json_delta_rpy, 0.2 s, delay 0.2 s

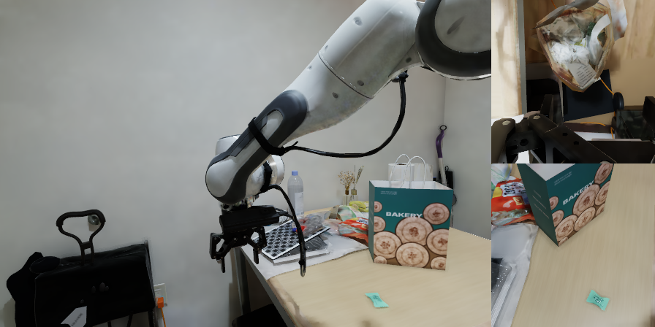R 690 145 125, 1 -1 -100, 29 96 -1, 88. Camera 187 468 486, 80 -58 -14, -59 -81 -6

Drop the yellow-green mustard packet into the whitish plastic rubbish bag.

{}
